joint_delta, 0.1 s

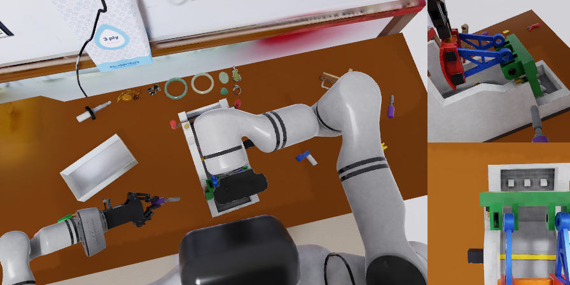R joints 86 94 -122 -99 72 108 267, 305 -45 209, 25 -5 -97, -10 99 -8, 20. L joints 8 -97 91 82 79 83 -55, 219 144 93, 16 -86 -49, -93 3 -37, 16. Camera 118 7 975, 25 -6 -97, -22 -97 0

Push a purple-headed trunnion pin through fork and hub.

R485487489465496482518480 L500500500500500500500484
